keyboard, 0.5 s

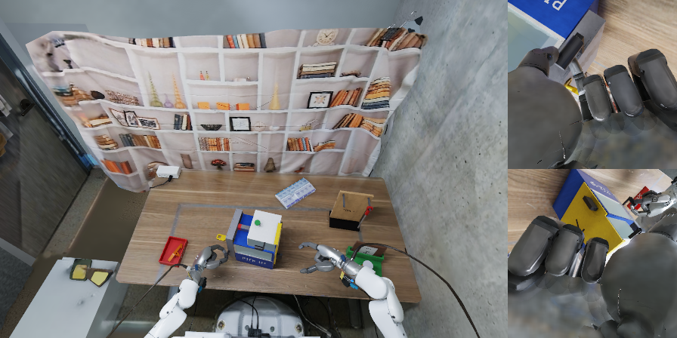R 187 1045 395, -74 66 -9, -9 -24 -97, 93, tips -71 -102 236, -71 -215 237, -21 -135 138, -1 -137 134, 13 -143 127. L -144 1207 487, 81 55 21, -43 31 85, 14, tips -60 154 214, -61 179 216, -33 154 123, -15 157 118, 1 164 112. Camera 1343, -1 77 64, 100 1 0

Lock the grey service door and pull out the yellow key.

R> z2 L> a1 f1 w1 z18 thumb -4 -8 3 index -2 5 2
